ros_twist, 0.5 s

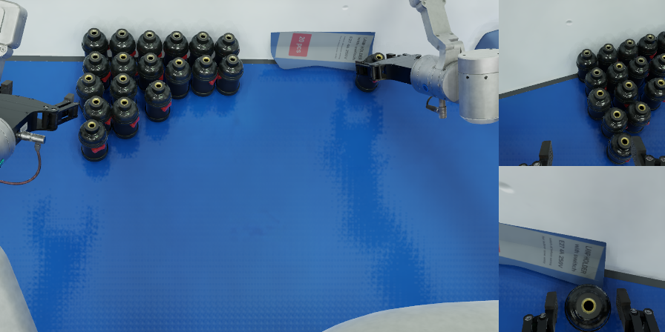R 621 -178 62, 68 19 -71, 27 -96 0, 52. L 463 333 177, 78 -20 -59, -24 -97 2, 71. Camera -1 203 857, 47 -17 -87, -8 -99 15

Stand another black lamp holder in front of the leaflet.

right_twist: {linear: {x: -0.050, y: 0.112, z: 0.082}, angular: {x: 0.00, y: -0.01, z: 0.33}}
right_gripper: {position: 0.046}
left_twist: {linear: {x: 0.000, y: 0.000, z: 0.000}, angular: {x: 0.00, y: 0.00, z: 0.00}}
left_gripper: {position: 0.071}
